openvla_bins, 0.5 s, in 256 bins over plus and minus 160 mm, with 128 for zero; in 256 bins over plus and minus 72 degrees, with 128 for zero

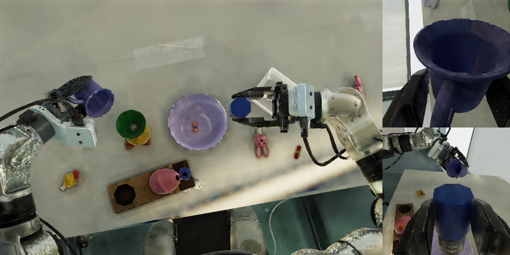R 79 -32 600, -100 1 4, -1 -100 6, 33. L -189 -65 668, 52 -60 60, -4 69 72, 47. Camera 822, 0 -22 -98

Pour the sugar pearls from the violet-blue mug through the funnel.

128 128 128 128 128 128 0 107 141 111 119 137 107 12
